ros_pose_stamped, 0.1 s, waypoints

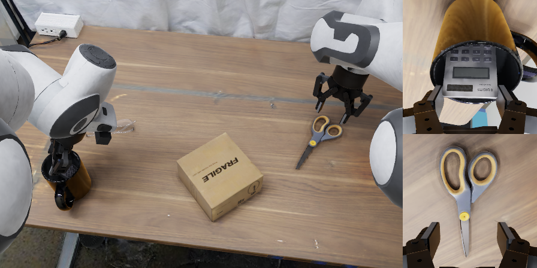R 646 -244 117, -17 8 -98, -51 -86 2, 56. L 425 411 129, -19 47 -86, -93 -37 0, 52. Camera 23 24 878, 56 6 -82, 11 -99 0
right_pose: {position: {x: 0.6459, y: -0.2436, z: 0.1166}, orientation: {x: -0.960, y: 0.264, z: 0.091, w: 0.016}}
right_gripper: {position: 0.0557}
left_pose: {position: {x: 0.4253, y: 0.4110, z: 0.1288}, orientation: {x: -0.800, y: 0.541, z: 0.217, w: 0.145}}
left_gripper: {position: 0.0515}

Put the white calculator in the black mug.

right_pose: {position: {x: 0.6534, y: -0.2363, z: 0.0776}, orientation: {x: -0.961, y: 0.254, z: 0.103, w: 0.026}}
right_gripper: {position: 0.0560}
left_pose: {position: {x: 0.4195, y: 0.4114, z: 0.1291}, orientation: {x: -0.801, y: 0.541, z: 0.214, w: 0.144}}
left_gripper: {position: 0.0113}
